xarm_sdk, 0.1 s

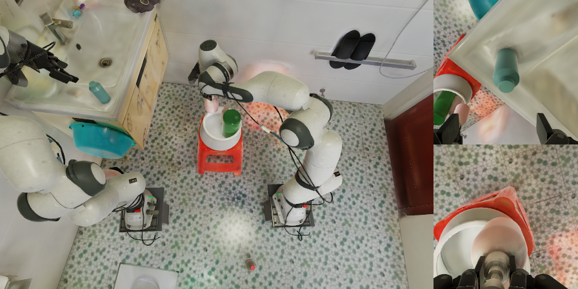R 504 3 704, -1 0 -100, 90 -44 0, 30. L 396 525 1042, 25 -31 -92, 78 62 0, 86. Camera -183 -12 1727, 37 -1 -93, -3 -100 0
right.set_servo_cartesian([504.2, 3.0, 704.1, -179.8, 0.4, 64.2])
right.set_gripper_position(283)
left.set_servo_cartesian([396.1, 524.5, 1042.4, 179.8, 23.2, 128.4])
left.set_gripper_position(820)

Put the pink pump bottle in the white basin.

right.set_servo_cartesian([494.3, 4.0, 706.4, -179.6, -0.1, 64.8])
right.set_gripper_position(3)
left.set_servo_cartesian([394.1, 530.0, 1045.2, 180.0, 23.5, 129.5])
left.set_gripper_position(827)
